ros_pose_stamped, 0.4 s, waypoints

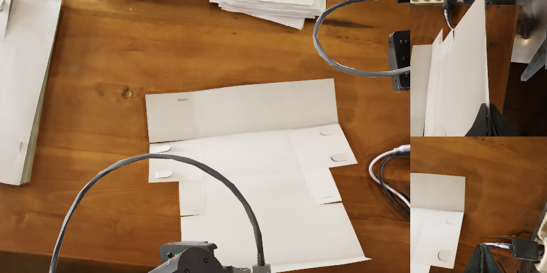R 403 -217 162, 9 16 -98, 20 -97 -14, 0. L 139 -18 229, 25 -60 -76, -97 -17 -19, 2. Camera 153 21 951, 19 1 -98, 5 -100 0
right_pose: {position: {x: 0.4028, y: -0.2172, z: 0.1622}, orientation: {x: -0.991, y: -0.097, z: -0.052, w: 0.077}}
right_gripper: {position: 0.0000}
left_pose: {position: {x: 0.1390, y: -0.0175, z: 0.2295}, orientation: {x: 0.695, y: -0.629, z: 0.315, w: 0.146}}
left_gripper: {position: 0.0023}

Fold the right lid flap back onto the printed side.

left_pose: {position: {x: 0.1407, y: -0.0155, z: 0.2851}, orientation: {x: 0.708, y: -0.614, z: 0.321, w: 0.136}}
left_gripper: {position: 0.0000}
